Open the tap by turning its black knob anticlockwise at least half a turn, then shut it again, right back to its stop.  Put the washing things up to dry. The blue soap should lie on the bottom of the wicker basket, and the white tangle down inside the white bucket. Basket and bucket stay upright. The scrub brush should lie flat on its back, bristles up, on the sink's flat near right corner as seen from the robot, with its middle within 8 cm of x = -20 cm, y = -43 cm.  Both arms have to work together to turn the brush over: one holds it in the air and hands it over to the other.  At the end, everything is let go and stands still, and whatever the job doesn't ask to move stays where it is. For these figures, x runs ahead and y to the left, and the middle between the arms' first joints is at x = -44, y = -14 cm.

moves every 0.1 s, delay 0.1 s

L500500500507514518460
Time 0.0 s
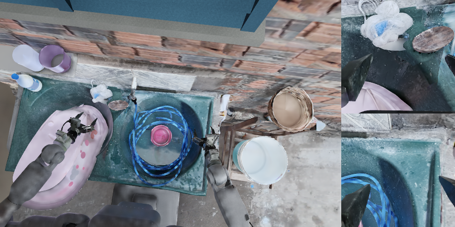C582 R549805270488560579599499516089e590741126 L389808289534560573592496461088e311752161

L500500500515529535460
L502501498516533539465
L500502498516533541484
L501501499517534542495
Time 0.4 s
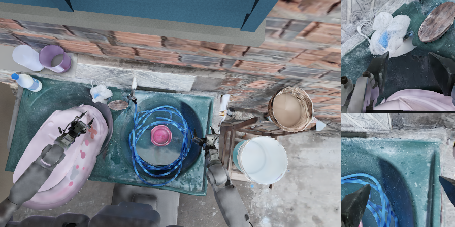C582 R549805270488560579599499516089e590741126 L388808289534560573568538437050e311752161

L502501499517535542500
L501501499517534542500
L500501499516533541500
L502500498516533540500
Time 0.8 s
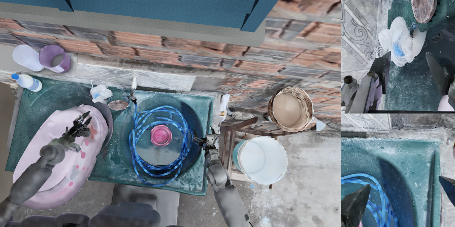C582 R549805270488560579599499516089e590741126 L388808290534559573496578438045e311751161

L501500499516532540500
L511491499510523528500
L520482500503515517500
L524474502503514515500
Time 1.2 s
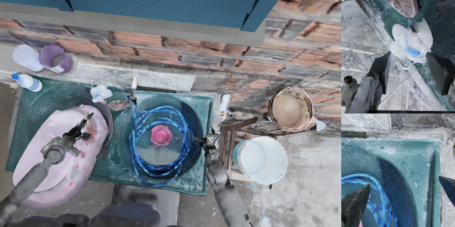C582 R549805270488560579599499516089e590741126 L391806289534562571432568473045e312746163

L524474503503514515500
L524475503503514515500e515452520
L524475503503513515500
L523475503502513514500
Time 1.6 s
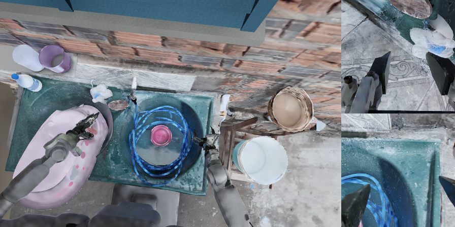C582 R549805270488560579599499516089e590741126 L401796289534566567415552492045e317727172

L524474503502513514500
L522473504503513515500
L523474503503513515500
L523473504504513514500
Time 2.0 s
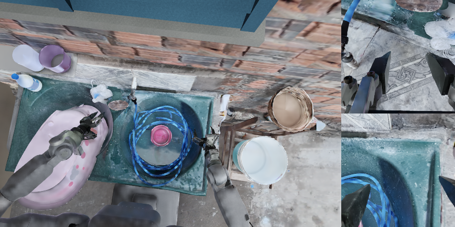C582 R549805270488560579599499516089e590741126 L411786289532571563406533511045e326711178

L524473504504513514500
L523474504503513514500
L524473504503513515500
L523475506503513515500
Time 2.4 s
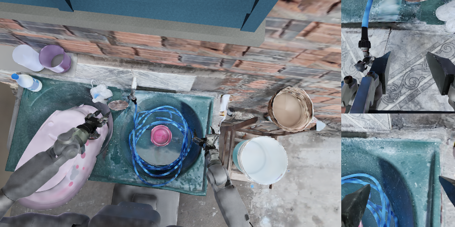C582 R549805270488560579599499516089e590741126 L420777290529574560405512530045e336699182

L524478507503514514500
L523485509503513514500e537471508
L524490510503512514500e542470509
L522494512503512515500
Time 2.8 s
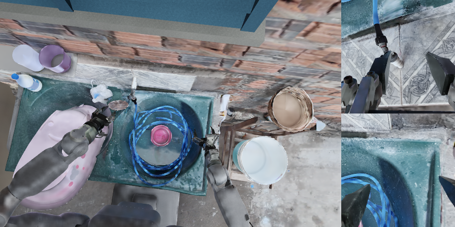C582 R549805270488560579599499516089e590741126 L431770292525577559413491549045e349689186

L522498514502513514500
L523504513502512513500e542482513
L520504512502509511500e545480506
L513503511502507510500
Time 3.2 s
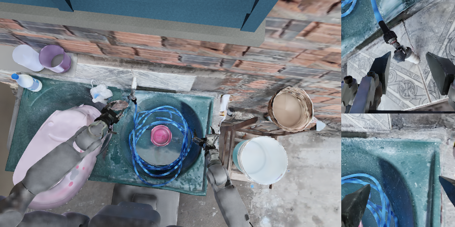C582 R549805270488560579599499516089e590741126 L440770296520579558427473563045e364681190

L505500508501504505500
L506503504500503503500e523491498
L508502505501504504500e529488496
L505500506501504505500
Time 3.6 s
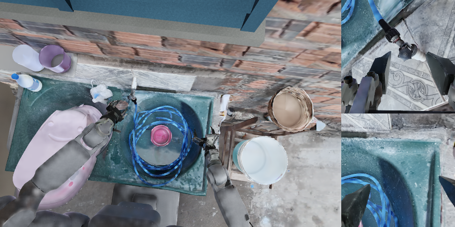C582 R549805270488560579599499516089e590741126 L444771298518580558434466567045e375678191

L504500506501503504500
L505501505501503504500
L507503503500503504500e517497502
L507502504500503504500e517497501
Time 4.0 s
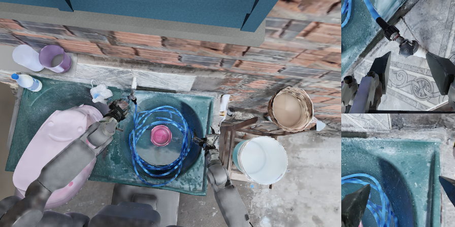C582 R549805270488560579599499516089e590741126 L447771300516580558440461570045e381676191

L504500504501502503500
L501499503
hold
hold
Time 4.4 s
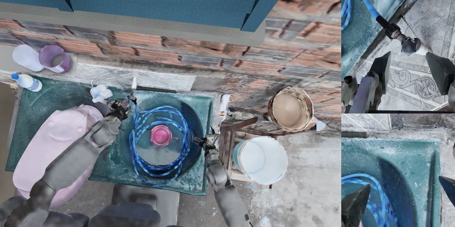C582 R549805270488560579599499516089e590741126 L448772301515580558442459571045e385676192

hold
L501507506500500499500
L502513511
L501514511500498499500
L501509508
L501507506
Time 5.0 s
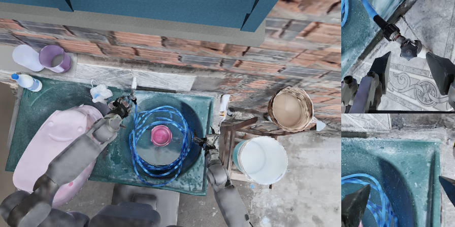C582 R549805270488560579599499516089e590741126 L449775304515580558441460570045e386677195

L501506506
L501506506
L500504504
L500504504
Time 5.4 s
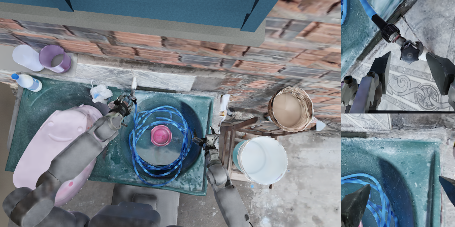C582 R549805270488560579599499516089e590741126 L449778306516580558441460570045e387679198

L500505505
L500504503e496505506
L500502502e495504505
L501502502
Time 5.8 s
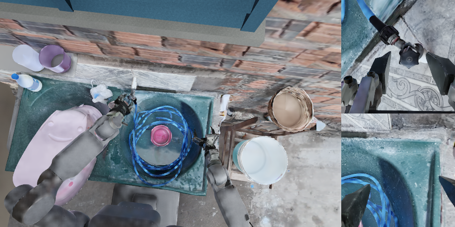C582 R549805270488560579599499516089e590741126 L450780307515580559441460570045e387680199

L500501502500500499460
L500500501500500500460
L500499500500500500466
L500500500500500500477
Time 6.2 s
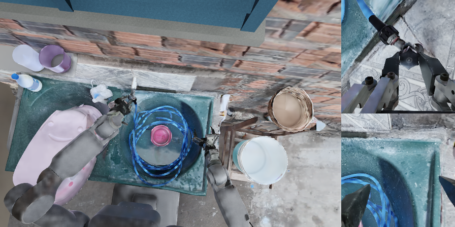C582 R549805270488560579599499516089e590741126 L450780308516580559441460570024e386680200

L500500500500500500476
L500500500500500500476
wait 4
L500500500498488491490
L500500500496476482490
L500500500495473479490
L500500500495473479490
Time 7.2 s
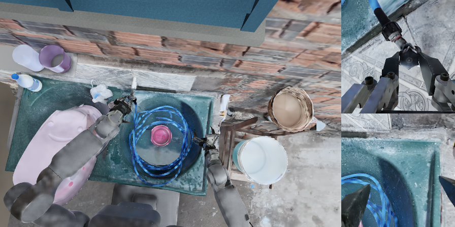C582 R549805270488560579599499516089e590741126 L450780308515580558424471559024e385681201

L500499500495472480490
L500499501495472480490e487508507
L500499501496473480490e482511509
L500499501496473479490
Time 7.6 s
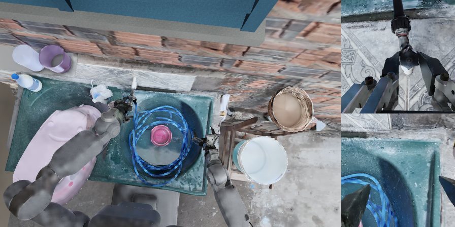C582 R549805270488560579599499516089e590741126 L450780308516580558402506518024e383683203

L499499501496472479490
L499499501496472479490
L499499501495472480490
L499499501495472480490e486512508
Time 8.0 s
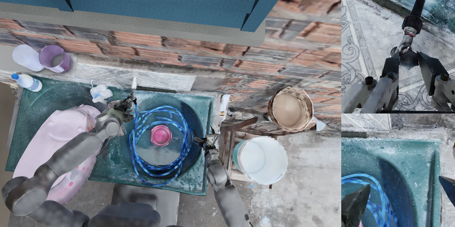C582 R549805270488560579599499516089e590741126 L450780308516580558408533481024e379685205

L499499501496472480490e485513509
L499500501496472479490
L498500501495472479490
L498500501495472479490
